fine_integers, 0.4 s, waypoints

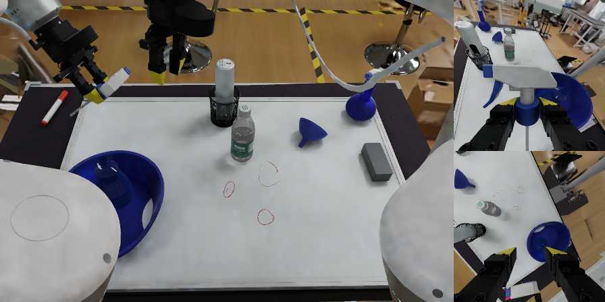R 657 128 342, -17 11 -98, -86 47 20, 49. L 732 294 232, -29 -50 -81, -95 26 18, 36. Camera 69 33 813, 64 -2 -76, -2 -100 2
65692,12766,34245,15423,-26192,-2700,4945,73216,29399,23222,16016,-19815,2968,3573

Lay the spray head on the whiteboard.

69159,4218,29018,3625,-28654,-2540,3376,81043,28885,14409,20547,-22420,-800,0
